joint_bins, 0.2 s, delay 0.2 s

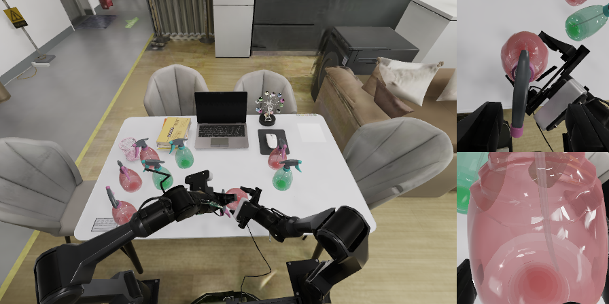R joints 36 93 -22 -1 -48 -35, 292 -60 102, 72 57 -39, 68 -46 58, 83. L joints -59 81 -74 12 55 -68, 210 9 252, 43 -42 -80, -9 -90 43, 49. Camera -115 0 864, 66 -3 -75, -5 -100 0

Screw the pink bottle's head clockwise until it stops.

128 129 128 128 127 128 188 127 128 129 129 127 127 136
